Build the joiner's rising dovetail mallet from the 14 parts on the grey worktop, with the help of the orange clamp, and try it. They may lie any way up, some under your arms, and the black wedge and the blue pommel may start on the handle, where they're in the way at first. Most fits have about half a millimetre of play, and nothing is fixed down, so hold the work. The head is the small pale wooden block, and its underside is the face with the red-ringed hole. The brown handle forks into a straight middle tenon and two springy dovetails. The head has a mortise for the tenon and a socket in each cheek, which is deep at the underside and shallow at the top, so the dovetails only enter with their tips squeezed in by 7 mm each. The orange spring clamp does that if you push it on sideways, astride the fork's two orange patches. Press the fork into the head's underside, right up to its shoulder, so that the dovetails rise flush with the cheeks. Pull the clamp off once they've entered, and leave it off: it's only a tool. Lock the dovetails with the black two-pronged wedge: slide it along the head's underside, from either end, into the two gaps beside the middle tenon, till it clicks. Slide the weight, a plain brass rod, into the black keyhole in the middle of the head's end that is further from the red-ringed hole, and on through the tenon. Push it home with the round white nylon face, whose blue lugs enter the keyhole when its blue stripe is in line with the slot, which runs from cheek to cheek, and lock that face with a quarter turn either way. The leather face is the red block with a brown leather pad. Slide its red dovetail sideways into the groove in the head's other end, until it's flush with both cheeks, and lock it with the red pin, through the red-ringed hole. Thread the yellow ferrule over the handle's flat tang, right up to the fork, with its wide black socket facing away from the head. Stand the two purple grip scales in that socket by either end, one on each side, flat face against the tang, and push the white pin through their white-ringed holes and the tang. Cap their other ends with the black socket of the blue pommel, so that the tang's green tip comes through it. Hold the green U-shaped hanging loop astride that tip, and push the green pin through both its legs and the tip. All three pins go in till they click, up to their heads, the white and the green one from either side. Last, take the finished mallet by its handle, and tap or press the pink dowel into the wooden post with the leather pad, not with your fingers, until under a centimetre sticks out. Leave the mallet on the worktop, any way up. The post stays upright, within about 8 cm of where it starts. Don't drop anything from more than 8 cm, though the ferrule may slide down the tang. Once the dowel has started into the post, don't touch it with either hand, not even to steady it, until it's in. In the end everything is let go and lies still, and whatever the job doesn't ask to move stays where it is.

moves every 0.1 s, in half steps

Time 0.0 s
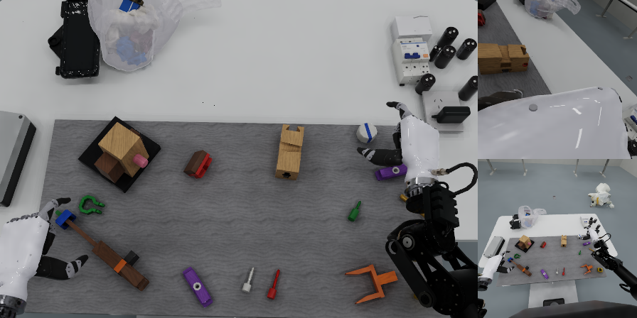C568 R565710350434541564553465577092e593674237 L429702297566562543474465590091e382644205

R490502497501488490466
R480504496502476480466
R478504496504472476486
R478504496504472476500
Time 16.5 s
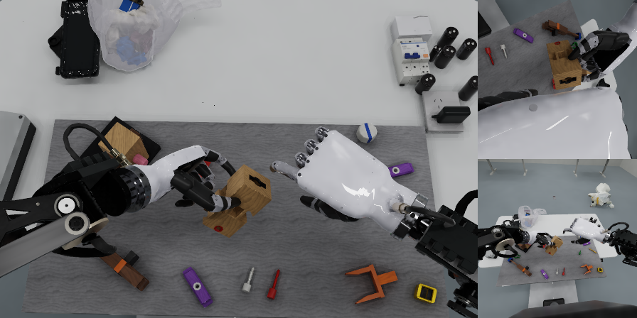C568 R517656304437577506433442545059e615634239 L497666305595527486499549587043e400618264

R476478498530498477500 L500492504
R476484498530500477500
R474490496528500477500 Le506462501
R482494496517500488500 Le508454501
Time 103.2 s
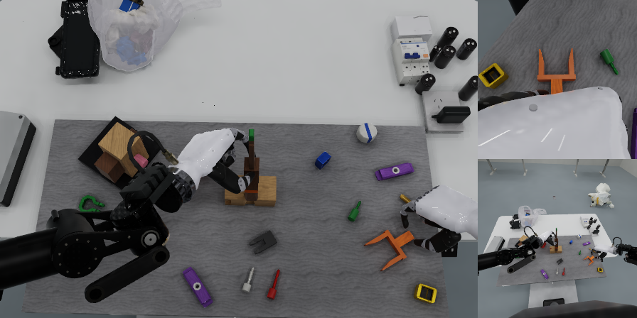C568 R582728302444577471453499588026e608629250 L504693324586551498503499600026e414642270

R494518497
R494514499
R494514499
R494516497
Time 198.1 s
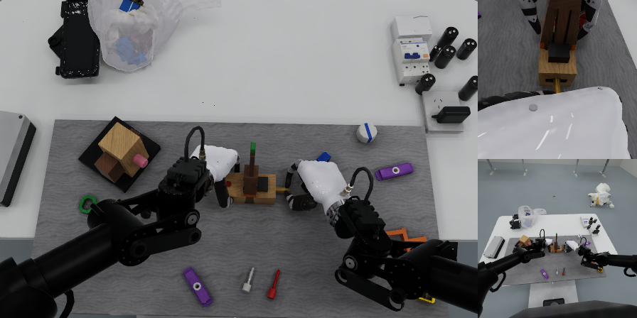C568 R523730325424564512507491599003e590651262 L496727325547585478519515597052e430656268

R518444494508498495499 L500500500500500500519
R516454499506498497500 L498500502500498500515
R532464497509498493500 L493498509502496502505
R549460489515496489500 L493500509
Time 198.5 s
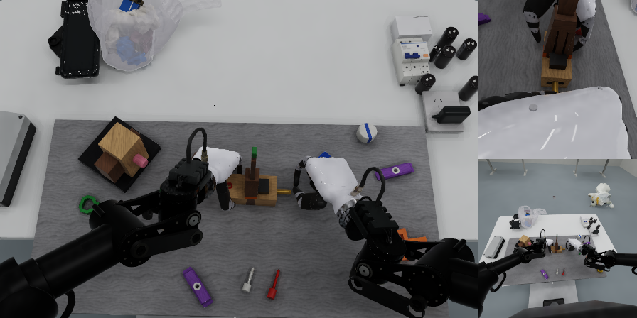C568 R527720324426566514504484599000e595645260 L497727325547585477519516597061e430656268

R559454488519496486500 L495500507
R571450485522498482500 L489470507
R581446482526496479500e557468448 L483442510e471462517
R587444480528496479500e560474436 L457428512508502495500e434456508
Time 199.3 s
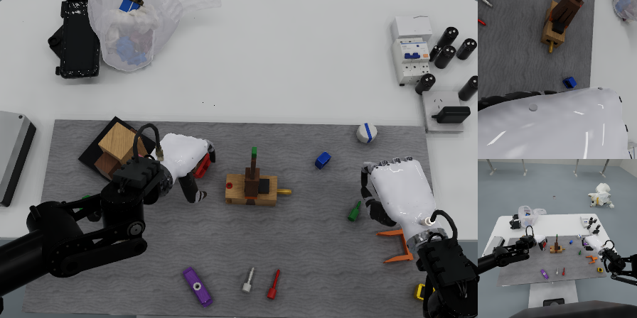C568 R555700317444575534490453588000e612632244 L482710325554583487523501597061e409648264

R537478491511502491500e522502456 L439486492512498495500
R535484491509502493500 L439488492512496497500
R535478489511500489500 L436482486518498494500
R541474488513500487500 L420480485520498496500
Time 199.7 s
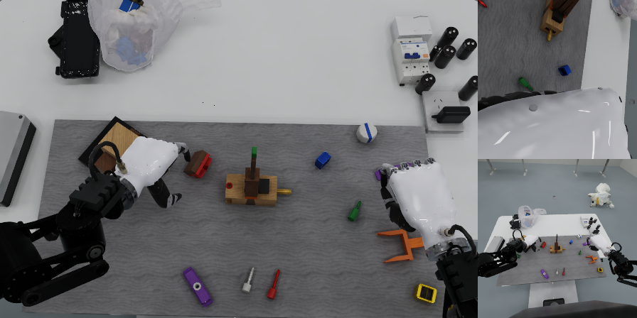C568 R561696316449576540487447584000e616631237 L473706323557582495522490597061e399646257

R529484491507500493500e513498467 L439490490510498499500
R514496495e508510475 L441490491512496499500
R504500498 L435484490518498496500
L420486483520496498500
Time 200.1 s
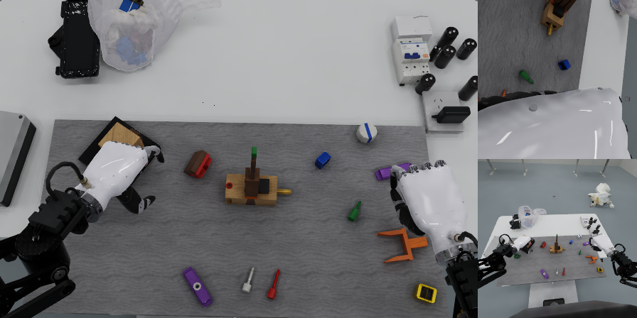C568 R564695315451576542485445582000e617631232 L461702321560580505522478595061e390642248

L441494489512496501500
L443496489510496503500
Re503514488 L435486492518498502500
Re505516486 L421488489520496502500
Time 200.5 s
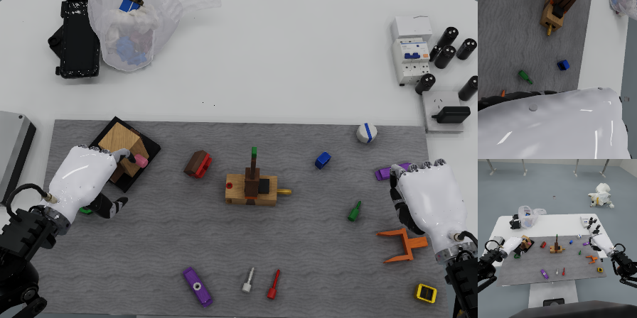C568 R564694315451576542485445582000e618632231 L448699319560578518520464591061e384637239

R504502498 L441496489512496503500
L441496491513496507500
L437488494519496506500
L431494490517494506500
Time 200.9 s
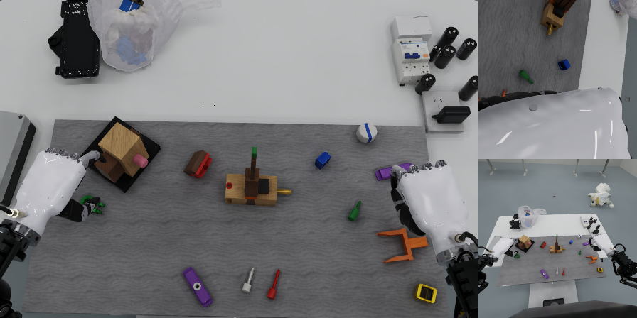C568 R564694315451576542485445582000e618633231 L438696318558577527519455587061e381634233

Re503516488 L443498489513496507500
Re503516488 L465500493507498505500e494504474
R500504498 L472500497504498504500e496508474
L471510489502498504500
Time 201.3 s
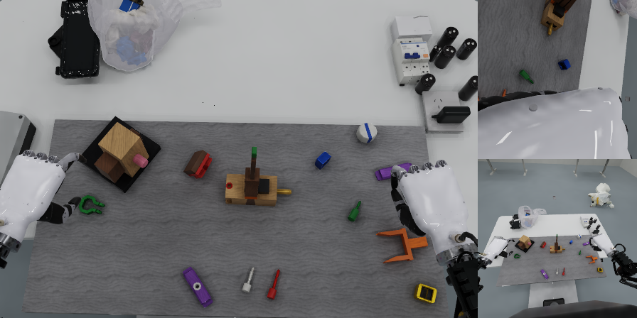C568 R565694314451576542485445582000e618634229 L430694317555576534519449584061e380633229

L473504492504498504500
L476496496506498503500
L480498498504498504500
Re501514488 L482500498e498512480
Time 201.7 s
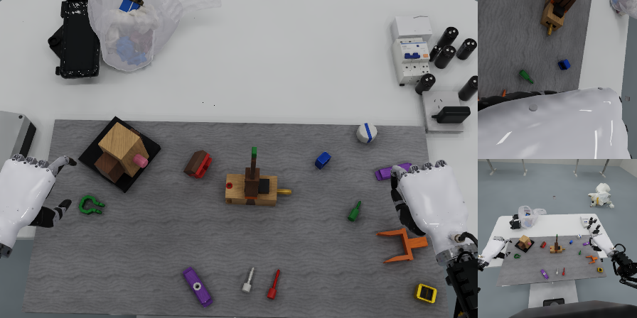C568 R564694315451576542485445582000e618635229 L426693317553576538520445581061e379633226

Re501516488 L484498499504498502500e500516476
L487516487
L489508493500498502500
L488498499
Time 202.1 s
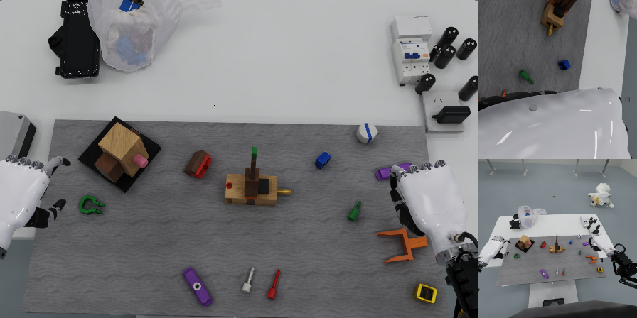C568 R564695314451576542485445582000e618636228 L424694316552576539520445581061e379635224

L490500499
L494500501e501510488
Le501510490
L499512492
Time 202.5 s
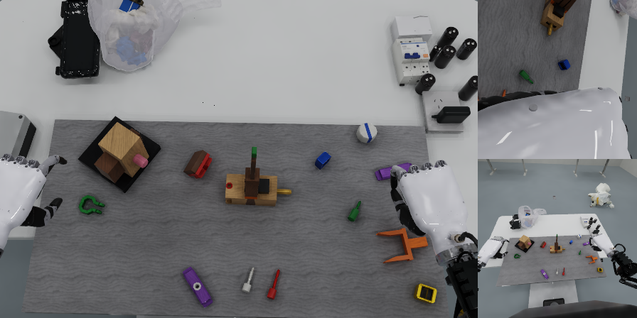C568 R564694314451576542485445582000e618636227 L423693316551576540520444581061e379635222

L498506496
L498502500
hold
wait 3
R526486498 L477482494502500500500
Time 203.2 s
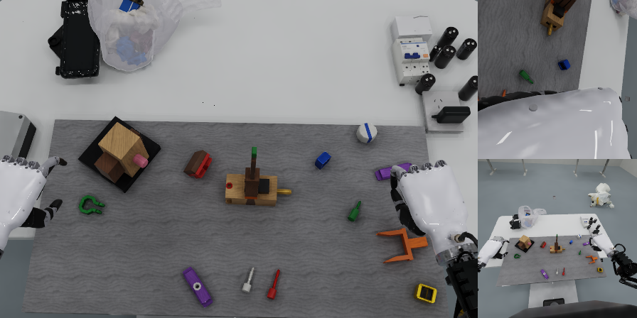C568 R564694315451576542485445582000e618636227 L422694316551576540520444581061e379635222

R554472493 L457464488
R572464493 L440458483
R546480496 L463476487
R546478496 L461476488e498476476
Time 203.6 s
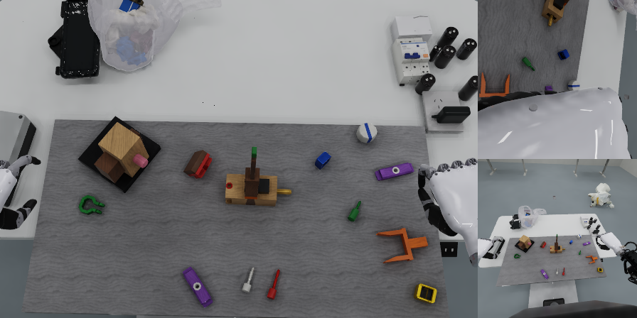C568 R575689313450576542485445582000e620626221 L414685315552575541520442579061e378626219

R555472491 L454464484e497466472
R572464491 L439478470
R546478494 L462488481
R545476492 L462480485
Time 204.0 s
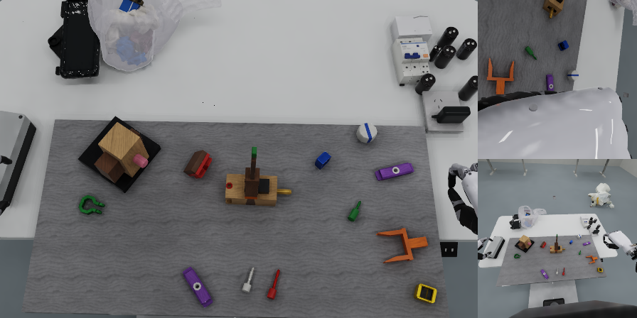C568 R584684311450576542485445582000e620618216 L405680311552575541519443580061e378618216

R553470487 L456466482
R571464485 L442460481
R543478490 L462482483
R545478488 L465508473492500503500
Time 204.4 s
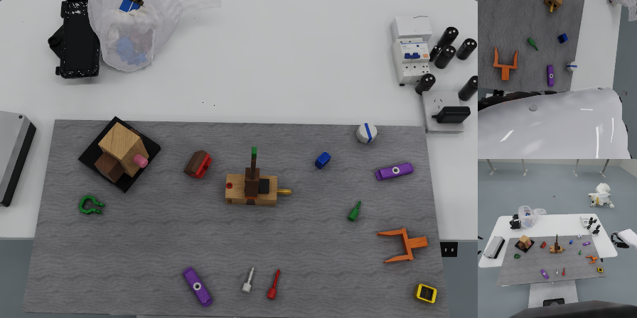C568 R594678309451576542485445582000e618612212 L398672310552575542520442579061e379611215

R546474482 L470492481
R555472483 L464500477492498503500
R543478486 L469514473490498503500
R528488493 L479532470486498503500e500512474
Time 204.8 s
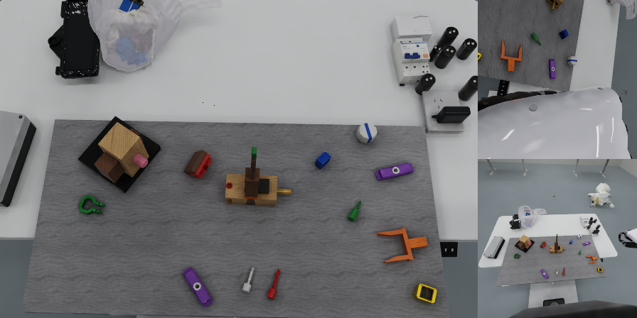C568 R602673306450576542485445582000e616606209 L393667308552575541522442579061e379608213

R522490494 L488524481492496501500e497522470
R521488492 L495506494
R523488492
R520490494
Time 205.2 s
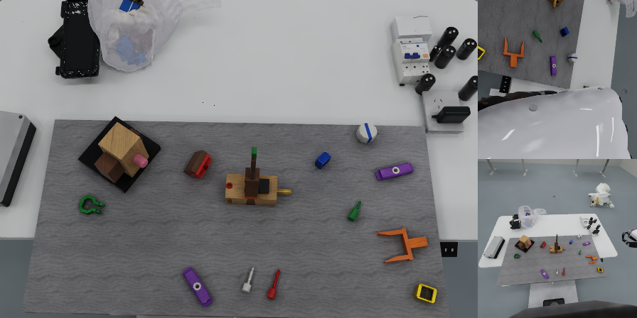C568 R605672305450576542485445582000e616604208 L392669306551576541520444580061e379611209

R516490497 Le498532476
R516492497 Le499540470
R514494497 L498492504
R514494497
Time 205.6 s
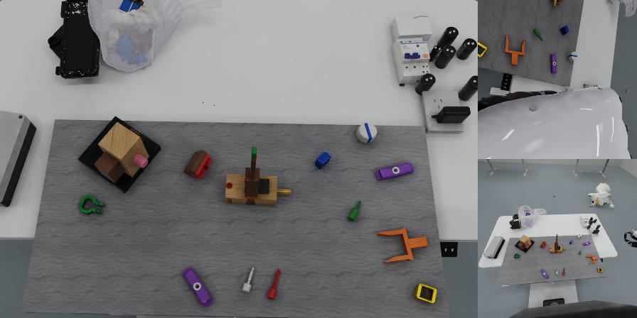C568 R607670304450576542485445582000e615604207 L392669307551575542519443580061e379614206

R512492497 L500504498e500534478
R512494497 L500504498e502542474
R508496497e501504488 L498496502
R504498498e501506488
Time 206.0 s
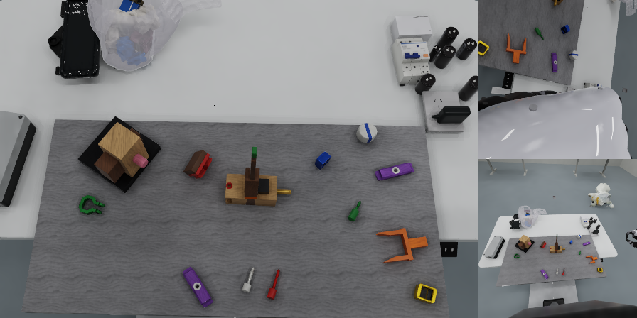C568 R609670303451576542485445582000e615604206 L392669306551575541520443580061e379618204

R502494502
hold
hold
hold
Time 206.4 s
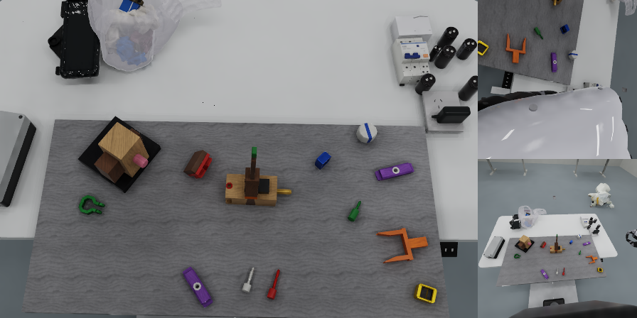C568 R609670303451576542485445582000e615604206 L392669306551576541520443580061e379619203

hold
hold
hold
R478518506496502504500 L526516504493504493500
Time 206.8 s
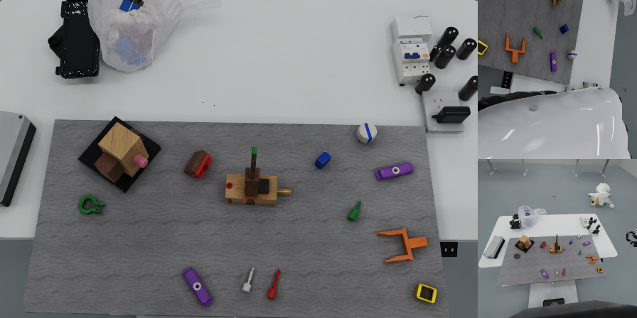C568 R609670304451576542486445582000e615604206 L393671306552576540519445581062e379620203

R455536512491502509500 L553528507489506485500
R439546514489500511500 L566520516490506483500
R459530510495500507500 L546506516495504488500e499530508
R457530510495498507500 L548506516495504488500e501534508
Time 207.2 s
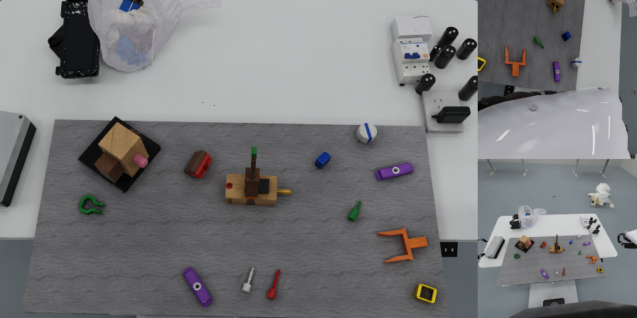C568 R601677306447576539490449586000e617608209 L403676307560573531517450585062e378624206

R449538515491500509500 L557522511491504485500
R437544518489498511500 L567522512489506485500
R457526512495498507500 L547508512495504490500
R457526512495500507500 L547508514495504490500
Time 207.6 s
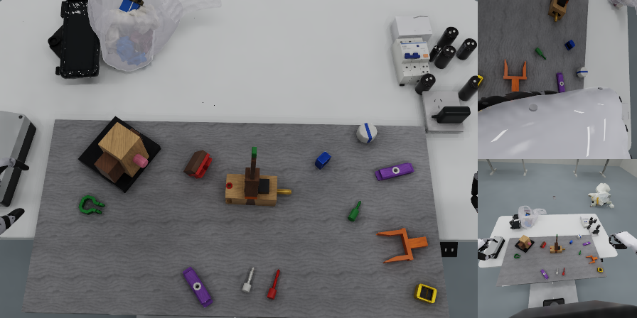C568 R592685308443575534493454589000e619614214 L414681309567570524515455588062e379630209

R449536515491500509500 L559524511487504489500
R435542516491498511500 L570522514487506487500
R457526512495500507500 L547508512493504491500
R455528512493500507500 L547510514493504495500
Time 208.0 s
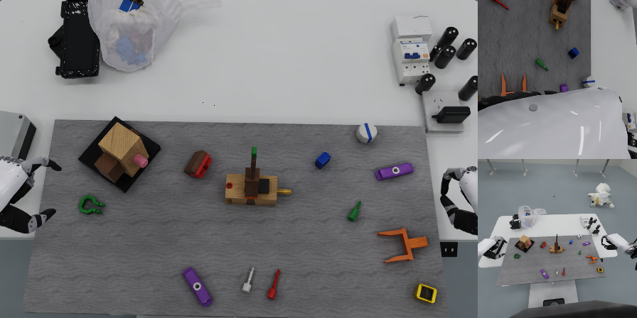C568 R582692311440574530496460591000e620621219 L424687311572568516515463592062e380638213

R449534517491500509500 L559522513487504495500
R437540518491500511500 L572522515487506493500
R459526514495500507500 L549510513493504495500
R457528512493500507500 L549510513492504497500
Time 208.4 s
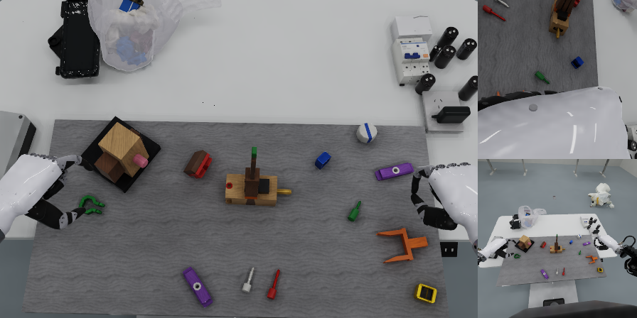C568 R573699313436572526499465594000e619629226 L435692312574567508516471594062e382644218

R451536517491502507500 L559522513486504499500
R437542518491500509500 L572520517488506499500
R459526512495500507500 L549508513494504499500
R459528510493500507500 L547510514492504501500
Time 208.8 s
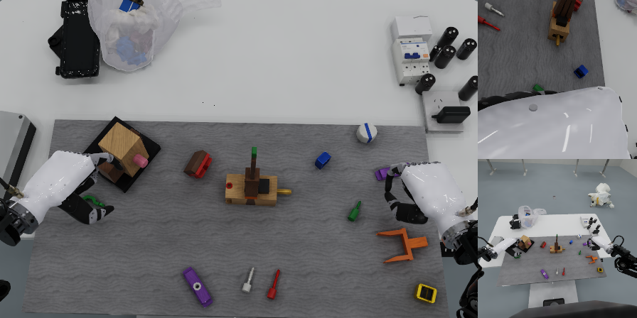C568 R564705316433570522501471596000e617636232 L446696315573568500519480596062e385651225

R451538515489502507500 L558522515488504505500
R437544516487500509500 L572520519488504503500
R459528510493500507500 L552508515494502501500
R459528510493502507500 L551512513494504505500
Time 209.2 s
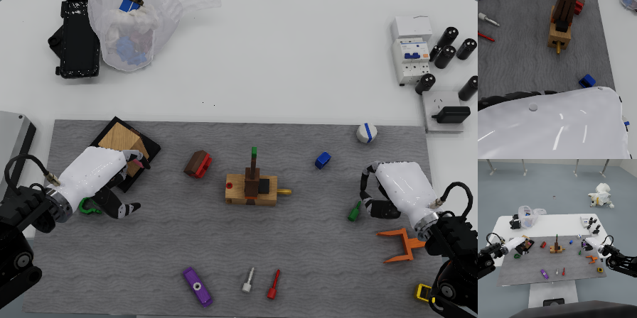C568 R555713319429568518504478597000e613643239 L456701317571570493521488597062e391656234

R451538515491502507500 L557524513489504509500
R437544514489500507500 L570520518489504507500
R459528510492500505500 L550508515494502503500
R459524508494500505500 L549512513495504507500
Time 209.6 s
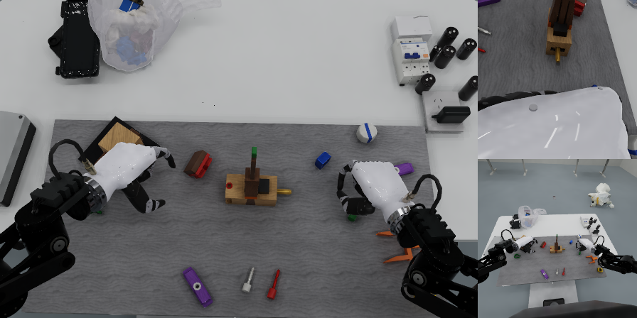C568 R546719321427566515506484599000e608650244 L466705320566574487523496597062e398660242

R455532510492502505500 L556526515491504513500
R445540509491502507500 L572524517491504513500
R463526508494502505500 L553512513495502507500
R470520505496500502500 L555512513495502509500
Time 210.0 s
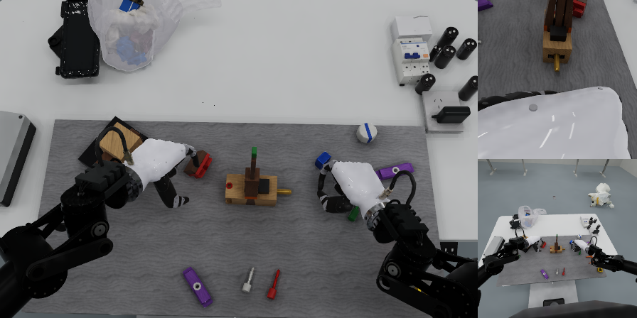C568 R538725323425565513507489599000e602656249 L476710323560578482524504597062e408663251

R472520505 L556524515493502515500
R470520503496500502500 L565520512493504511500
R476516502 L555514511495502509500
R488508501 L533506505
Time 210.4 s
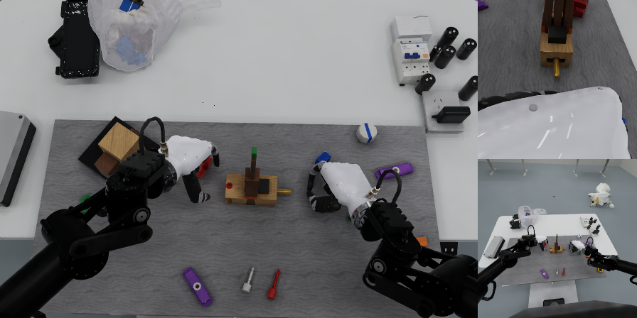C568 R533729324424564512508491599000e598658251 L486714325553582478524510596062e419664258

R488508501 L526506504498502504500
R488510501 L523512506499500508500
R486510499 L526510504499500506500
R490508499 L524506502498500504500
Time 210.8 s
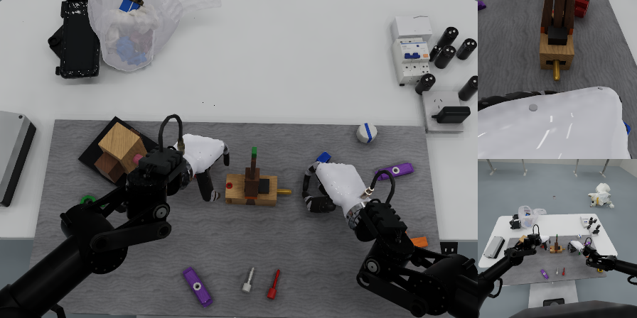C568 R531730324424564512508491599000e597660251 L490716326550584477523512596062e424663261

R492508499 L516508502498500504500
R492506501 L514506501498502504500
R494506501 L512504501
R494506501 L512504503498500504500
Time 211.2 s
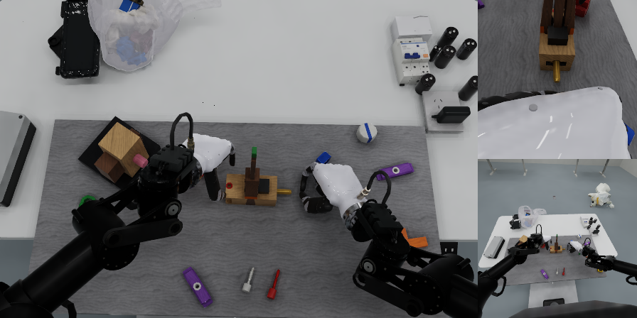C568 R530731324424564512508491599000e596660252 L493717326547585476523514596062e427663262

R494506499 L510506501
R492506499 L512504501
R494504499 L506504499
Le501492508
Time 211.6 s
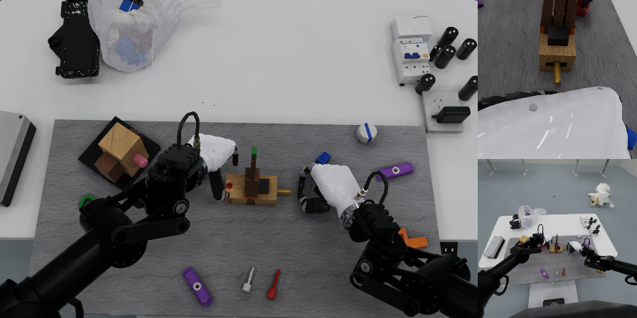C568 R529732324424564512508491599000e595661252 L495718326546585476523515596062e430663263

Le499492506
L495498507
L496500504
hold
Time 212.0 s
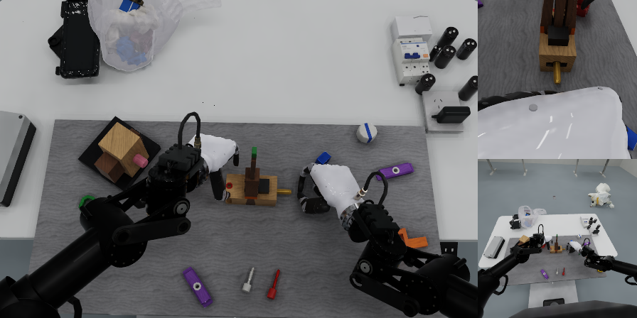C568 R529732324424564512508491599000e595661252 L495718327546585476523515596062e429662263

hold
hold
L504516498
L506528495
L509530493
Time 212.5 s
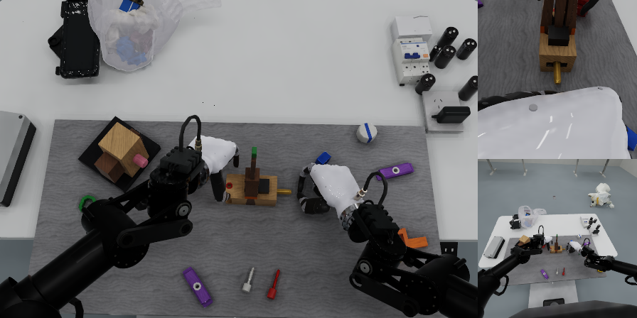C568 R529732324424564512508491599000e595661252 L495720327546586477523514596062e430663263

L509526493
L509520493
L507516493
L505514493
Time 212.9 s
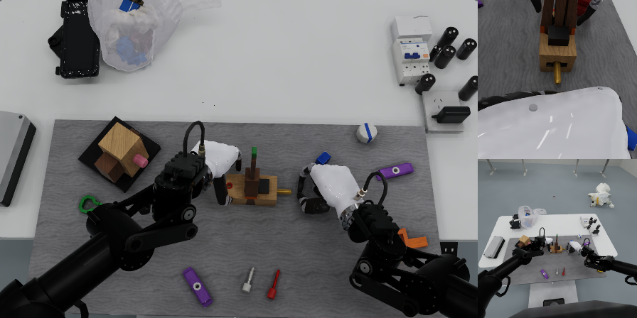C568 R529732324424564512508491599000e595661252 L496724326546585476523514596062e431663263

L506514495e503492506
L506514495e503492508
L500506504
L500508500
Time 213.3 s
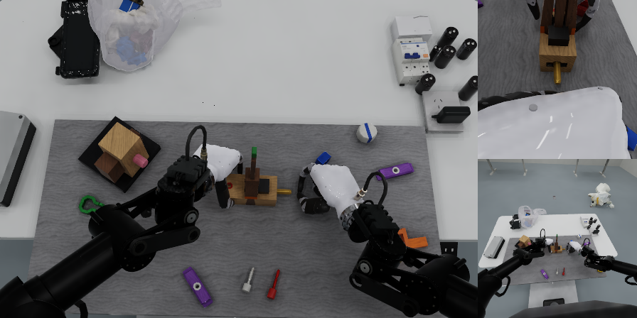C568 R529732324424564512508491599000e595661252 L496727326546585476523515596062e432663263

L502506498500500502460
L504504498500500502460
L504502498500500500460
L504502498498502500460
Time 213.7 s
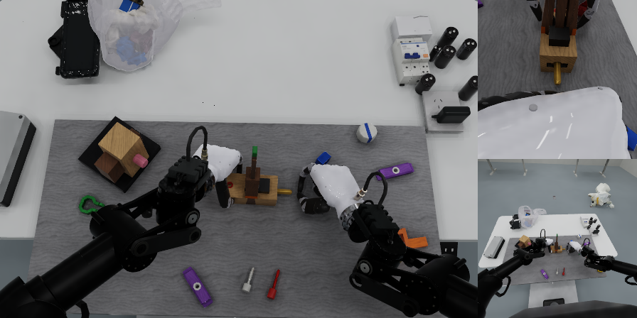C568 R529732324424564512508491599000e595661252 L497727326546586476523514596052e432663263

L502502498498502500460
hold
hold
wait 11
R490500503
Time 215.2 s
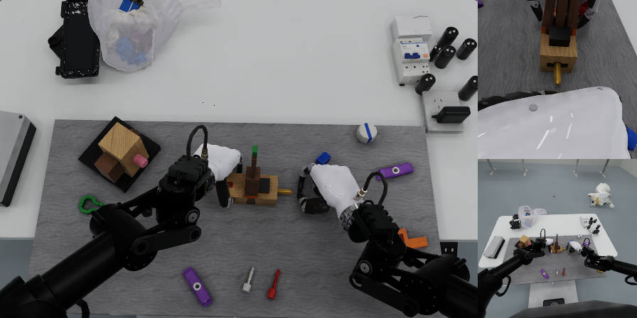C568 R529732324424564512508491599000e595661252 L497727326546586476523515596052e432663264

R482498504
R486498503
R490498503
R492500503
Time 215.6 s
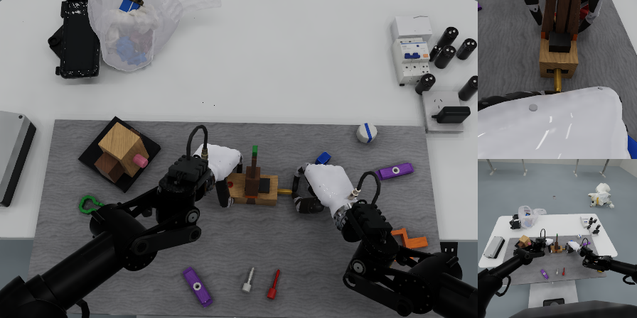C568 R526732324424564512508491599000e593662253 L497727326546586476523515596052e432663264

R488498503
R484498501
R482498500 L502500496
R480498500 L504500496
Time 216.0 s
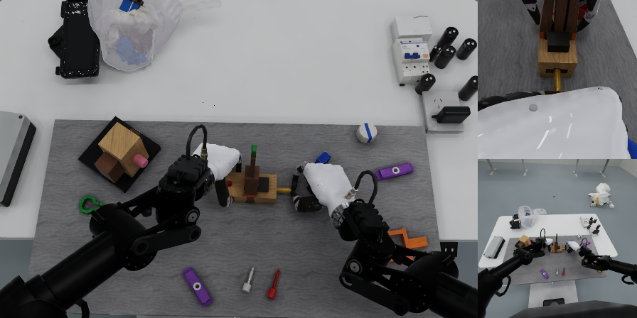C568 R526732325425565513509491599000e592662253 L496727326545586477523514596052e432663264

R476498498 L506502495
R474498496 L505502493
R476498496 L507500493
R477498494 L509500491
